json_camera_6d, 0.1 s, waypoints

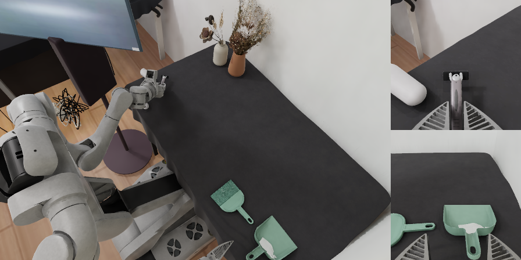R 136 410 886, 71 -12 70, 55 71 -44, 68. L -178 -236 1412, 16 -30 94, 98 17 -12, 14. Camera 1113, 0 -53 -85
{"right": {"position": [0.136, 0.410, 0.886], "rotation": [0.445, -0.693, -0.566, 0.550, 0.711, -0.438], "gripper": 0.068}, "left": {"position": [-0.178, -0.236, 1.412], "rotation": [0.123, -0.939, -0.321, 0.979, 0.168, -0.116], "gripper": 0.014}}

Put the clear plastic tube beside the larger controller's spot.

{"right": {"position": [0.136, 0.411, 0.885], "rotation": [0.444, -0.694, -0.567, 0.550, 0.711, -0.439], "gripper": 0.070}, "left": {"position": [-0.137, -0.197, 1.375], "rotation": [0.215, -0.890, -0.403, 0.929, 0.313, -0.195], "gripper": 0.000}}
